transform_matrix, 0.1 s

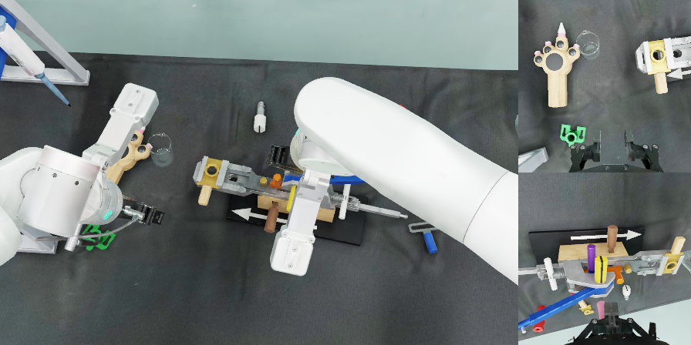R 547 26 160, 29 12 -95, 8 98 15, 0. L 488 248 119, 35 -9 -93, -29 -96 -2, 29. Camera 141 45 955, 45 4 -89, 8 -100 0
right matrix: -0.953 0.082 0.291 0.547 0.123 0.985 0.124 0.026 -0.277 0.154 -0.949 0.160; gripper: 0.000
left matrix: 0.892 -0.287 0.350 0.488 -0.273 -0.958 -0.089 0.248 0.361 -0.016 -0.933 0.119; gripper: 0.029

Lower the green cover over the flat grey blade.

right matrix: -0.953 0.080 0.293 0.547 0.121 0.985 0.124 0.026 -0.279 0.154 -0.948 0.161
left matrix: 0.888 -0.329 0.322 0.481 -0.314 -0.944 -0.097 0.274 0.336 -0.015 -0.942 0.110; gripper: 0.030
